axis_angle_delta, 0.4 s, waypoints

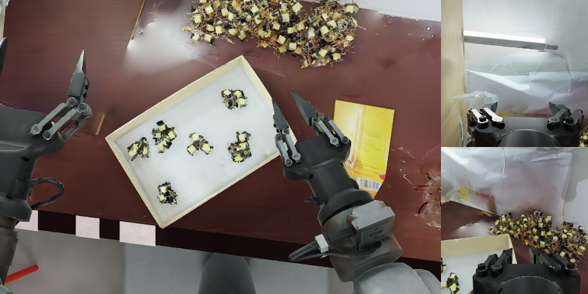R 374 -83 94, 80 31 -52, 36 -93 0, 31. L 416 207 228, 95 -16 -25, -16 -99 0, 89. Camera 285 8 708, 4 0 -100, -1 -100 0

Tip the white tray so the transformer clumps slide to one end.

right position: 0.3 1.0 -5.6; rotation: -0.08 0.13 0.99 10.8; gripper: 3.0
